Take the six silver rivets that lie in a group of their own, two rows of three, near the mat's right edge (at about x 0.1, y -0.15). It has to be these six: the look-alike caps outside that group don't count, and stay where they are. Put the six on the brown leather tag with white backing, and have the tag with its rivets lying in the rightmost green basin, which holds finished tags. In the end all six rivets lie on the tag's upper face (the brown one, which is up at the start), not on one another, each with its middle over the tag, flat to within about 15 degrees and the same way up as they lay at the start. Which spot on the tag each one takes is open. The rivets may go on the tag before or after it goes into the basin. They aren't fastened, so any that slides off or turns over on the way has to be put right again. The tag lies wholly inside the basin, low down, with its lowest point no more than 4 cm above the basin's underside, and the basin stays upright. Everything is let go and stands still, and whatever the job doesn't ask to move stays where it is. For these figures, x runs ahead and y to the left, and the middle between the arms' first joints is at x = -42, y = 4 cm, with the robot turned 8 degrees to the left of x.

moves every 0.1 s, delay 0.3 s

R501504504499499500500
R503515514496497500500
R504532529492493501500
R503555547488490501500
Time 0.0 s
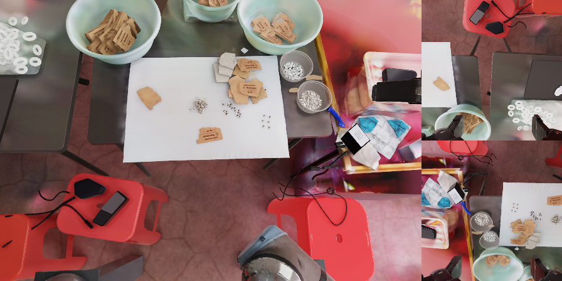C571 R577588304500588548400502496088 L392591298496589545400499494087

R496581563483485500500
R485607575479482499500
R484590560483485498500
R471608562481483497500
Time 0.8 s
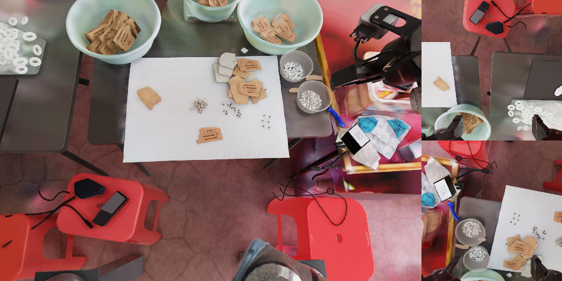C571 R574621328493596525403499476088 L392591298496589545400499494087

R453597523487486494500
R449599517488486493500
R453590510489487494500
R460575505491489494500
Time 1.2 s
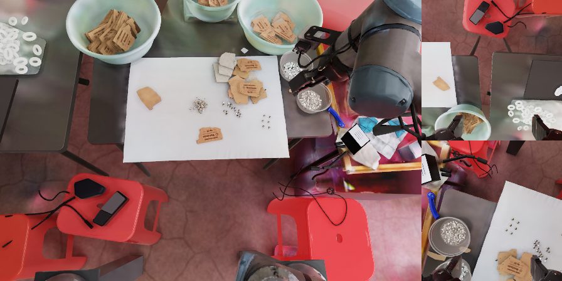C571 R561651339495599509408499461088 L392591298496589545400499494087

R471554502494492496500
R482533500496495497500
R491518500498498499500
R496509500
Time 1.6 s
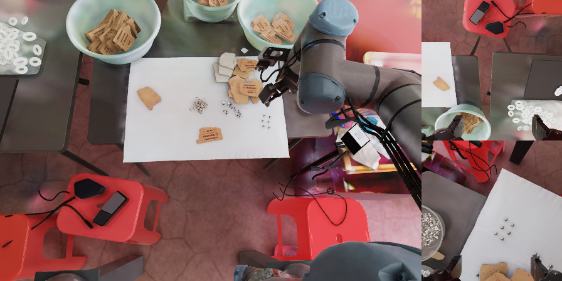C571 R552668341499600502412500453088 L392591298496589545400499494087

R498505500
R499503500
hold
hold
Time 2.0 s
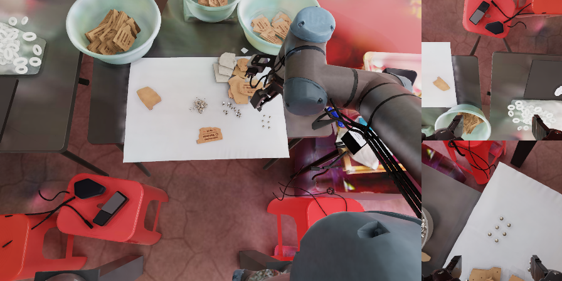C571 R550673341500600500412500452088 L392591298496589545400499494087

hold
hold
hold
R500504499500500500460
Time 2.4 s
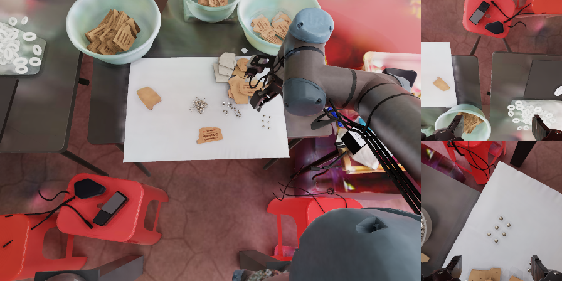C571 R549673341500600500412500452088 L392591298496589545400499494087

R501508499500500500460
R501512499500500500460
R501514499
R501515499500500500460
R501514499500500500460
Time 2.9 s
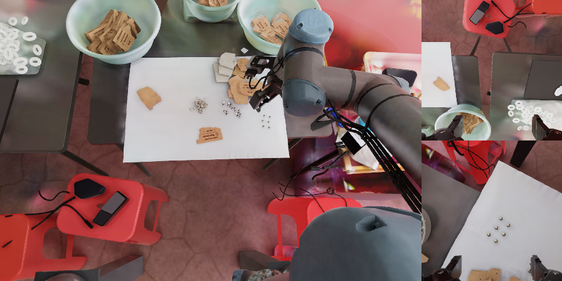C571 R549674341500600500412500452077 L392591298496589545400499494087

R501513499500500500468
R501512499500500500468
R501511499500500500474
R501510499500500500488
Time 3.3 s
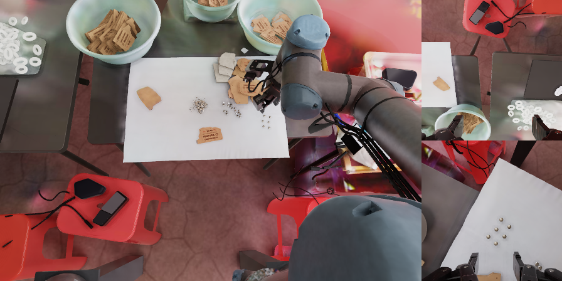C571 R549678340500600500412500452041 L392591298496589545400499494087

R501509499
R501508500
R501507500
R501506500
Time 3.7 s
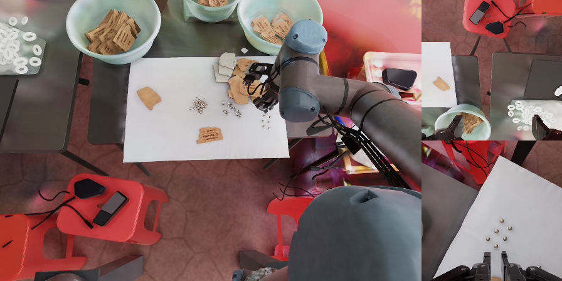C571 R550680340500600500412500452016 L392591298496589545400499494087

R501505500
R501505499
R501505499
R501504499
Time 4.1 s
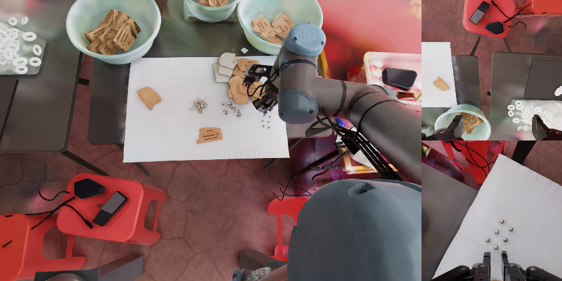C571 R550682340500600500412500452016 L392591298496589545400499494087

R501504500
R501504500
R501504500
R501504500
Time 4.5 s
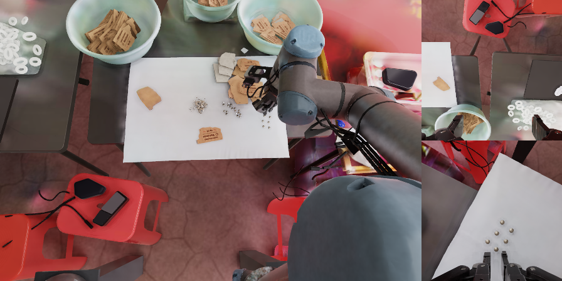C571 R550683340500600500412500452016 L392591298496589545400499494087

R501504500
R501504500
R501504500
R501504500
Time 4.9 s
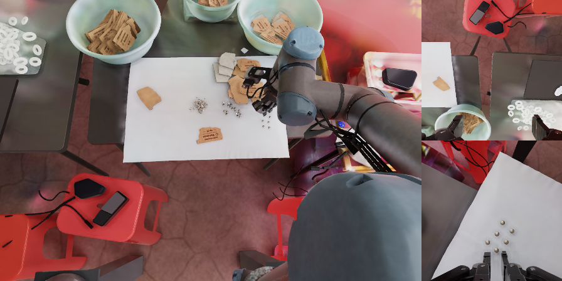C571 R550684340500600500412500452016 L392591298496589545400499494087

R501503500
hold
hold
hold
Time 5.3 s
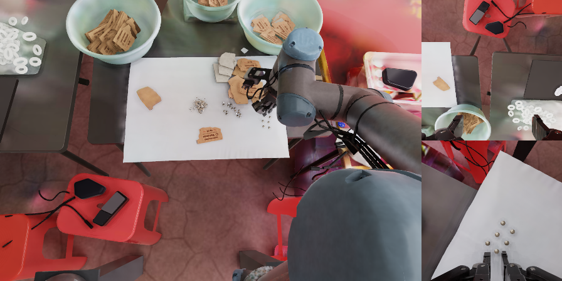C571 R550685340500600500412500452016 L392591298496589545400499494087

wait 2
R500501499
R499503499
R499505499
R498505499
R498506499
R498505499
R498505499
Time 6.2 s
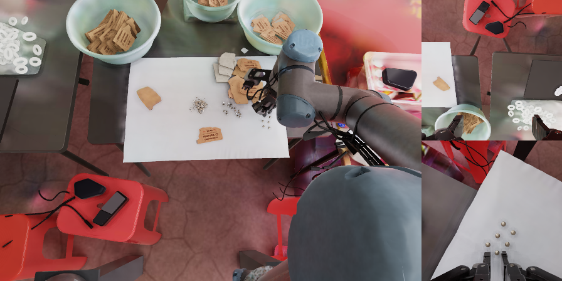C571 R550686340500600500412500452016 L392591298496589545400499494087

R499505500
R499504500
R499504500
R499504500
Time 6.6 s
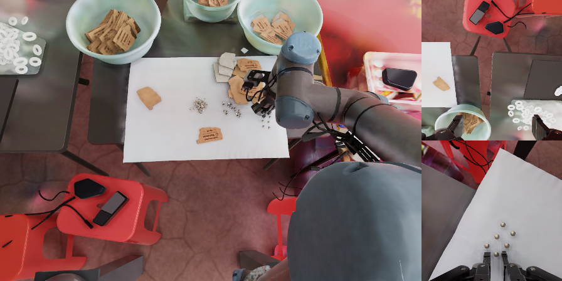C571 R550687339500600500412500452016 L392591298496589545400499494087

R499504500
R499504500
R499504500
R499504500
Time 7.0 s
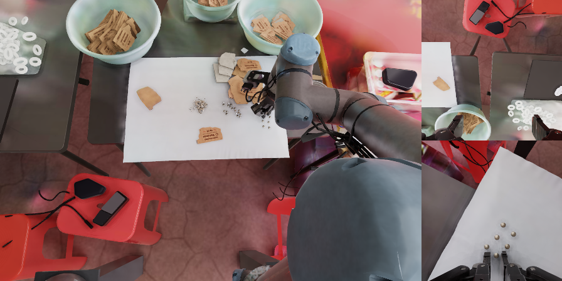C571 R550688339500600500412500452016 L392591298496589545400499494087

R499504500
R499504500
R499503500
R499502500
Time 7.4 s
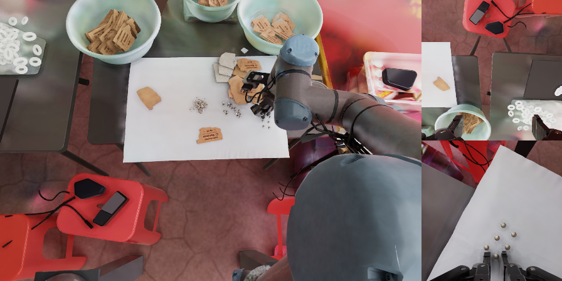C571 R550689339500600500412500452016 L392591298496589545400499494087

hold
hold
hold
hold
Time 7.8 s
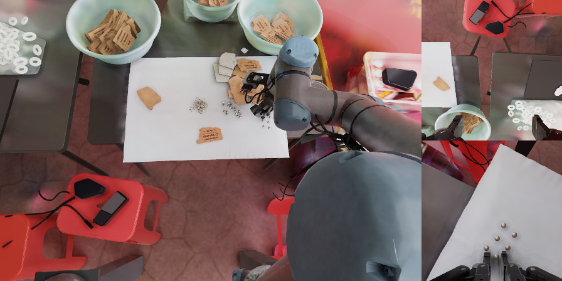C571 R550690339500600500412500452016 L392591298496589545400499494087

R500500500500500500484
R500500500500500500484
R500500500500500500484
hold
R500500499499500500493
R500500499499500500495
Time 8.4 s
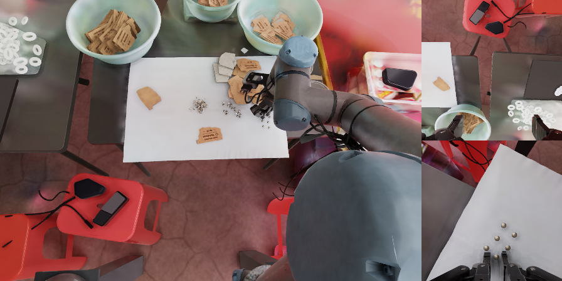C571 R550690340500600500412500452007 L392591298496589545400499494087

R500494499499500500495
R500488499500500500495
R500482500
R500477501
R500478502
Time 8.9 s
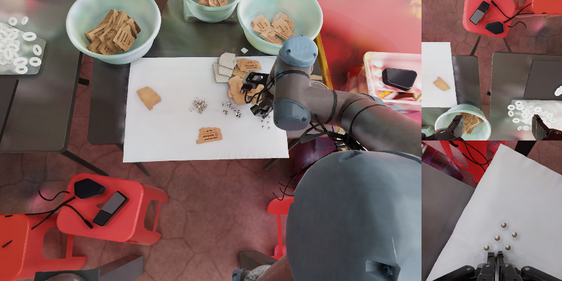C571 R549689339500600499412499452006 L392591298496589545400499494087

R500483502
R500488501
R500492501
R500495501
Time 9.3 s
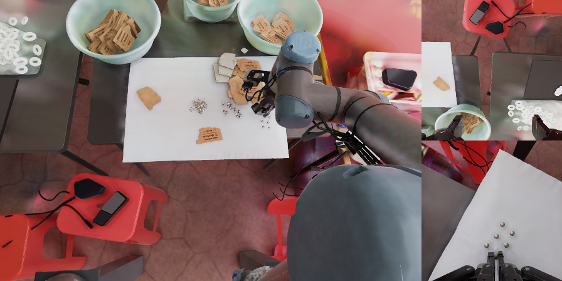C571 R549685339500600500412499452006 L392591298496589545400499494087

R500496502
R501497502
R501497502
R501498501
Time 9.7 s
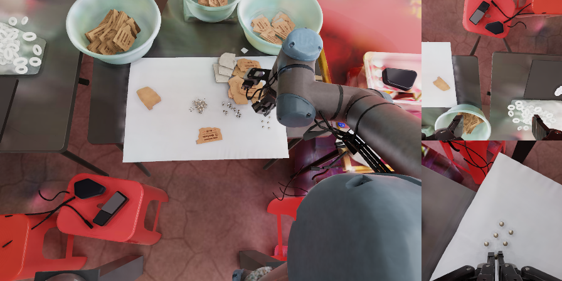C571 R549684339500600500412500452006 L392591298496589545400499494087

hold
hold
hold
hold
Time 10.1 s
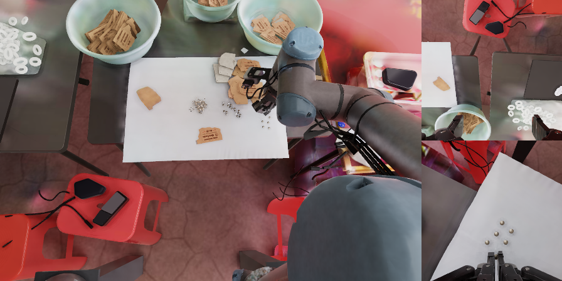C571 R549683339500600500412500452006 L392591298496589545400499494087

hold
R497501499500498500495
R491501498500493500495
R481501497500485500495
R469501494500475500495
R458501491500466500495
R448501487500458500495
R441500484500451500495
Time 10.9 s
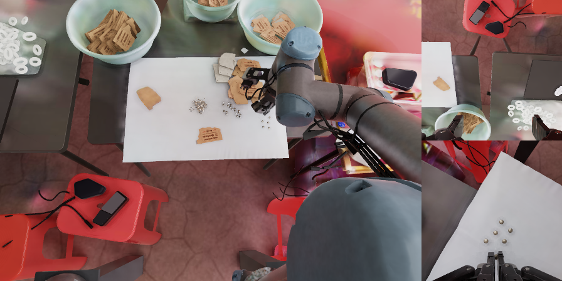C571 R547683339500600500416500445006 L392591298496589545400499494087

R436500481500446499495
R433500478500443499495
R433500475500443499495
R435500474500444500495
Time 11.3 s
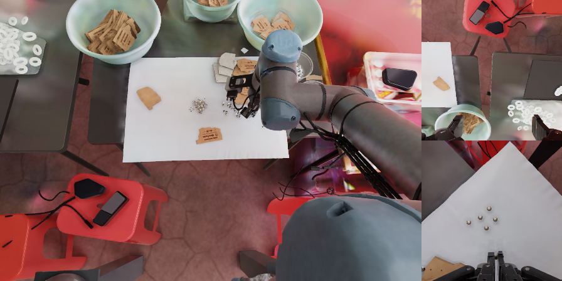C571 R535683336500600500441500419006 L392591298496589545400499494087

R440500474500448500495
R448501475500453500495
R457501478500461500495
R468501483500471500495
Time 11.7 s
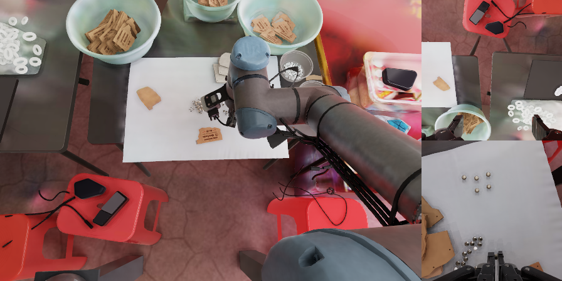C571 R519683331500600500484500401006 L392591298496589545400499494087

R479500489500481500495
R488500493500489500495
R493500496500495500495
R497500498
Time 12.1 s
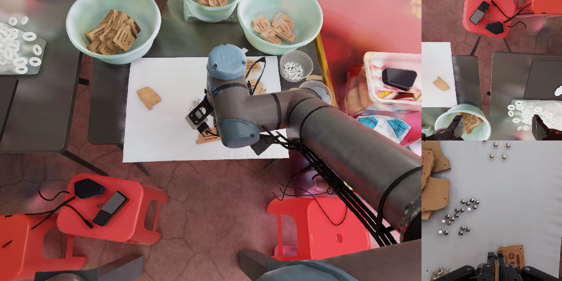C571 R509683327500600500515500401006 L392591298496589545400499494087

R498500498
hold
hold
hold
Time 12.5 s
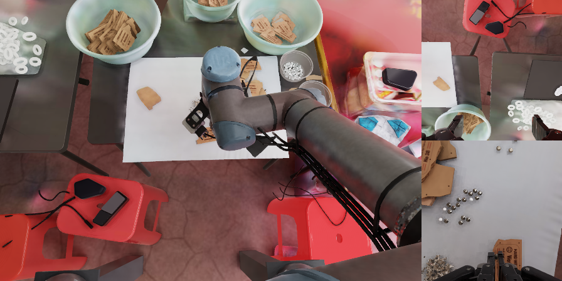C571 R507683326500600500519500402006 L392591298496589545400499494087

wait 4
R500503500
R500505499
R499506499
R499508498
R499508498
R499508498
R499507498
R499507498
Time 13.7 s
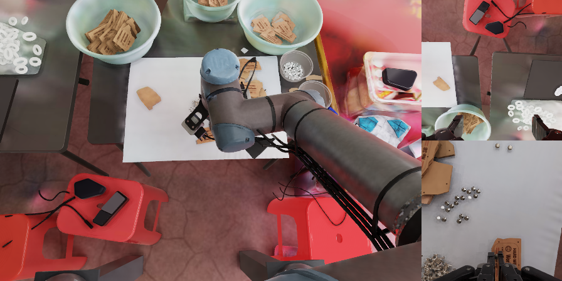C571 R507685325500600500519500402006 L392591298496589545400499494087

R500506499
R500506499
R500506500
R500506500
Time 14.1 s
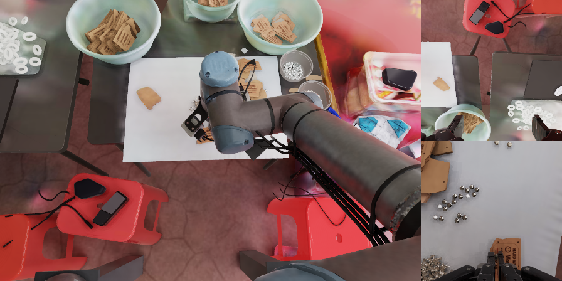C571 R507686325500600500519500402006 L392591298496589545400499494087

R500506500
R500505500
R500505500
R500505500
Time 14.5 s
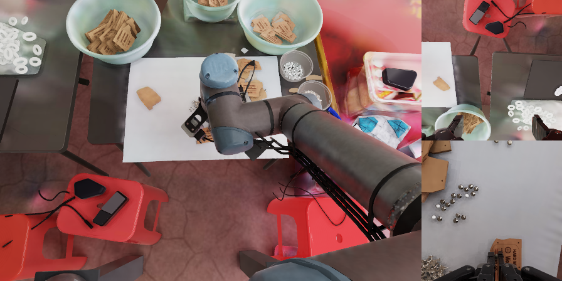C571 R507687325500600500519500402006 L392591298496589545400499494087

R500505500
R500506500
R500505500
R500505500
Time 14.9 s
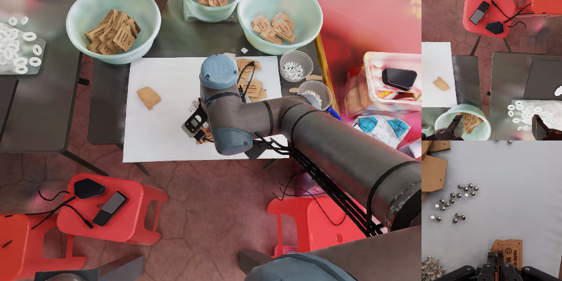C571 R507688325500600500519500402006 L392591298496589545400499494087

R500503499
R500503499
R500502499
hold
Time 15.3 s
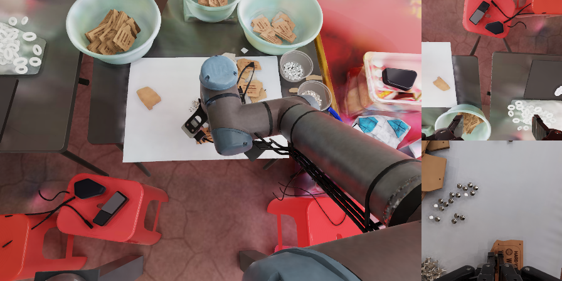C571 R507689325500600500519500402006 L392591298496589545400499494087

R500502500500500500514
R500501500500500500510
R500501500500500500510
R500500500500500500510
R500494500500500500505
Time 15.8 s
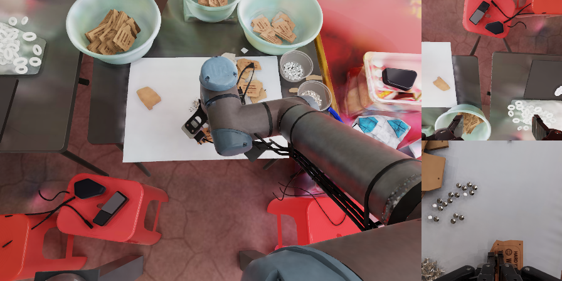C571 R507689325500600500519500402006 L392591298496589545400499494087

R500488500
R500482500
R500477501
R500480502
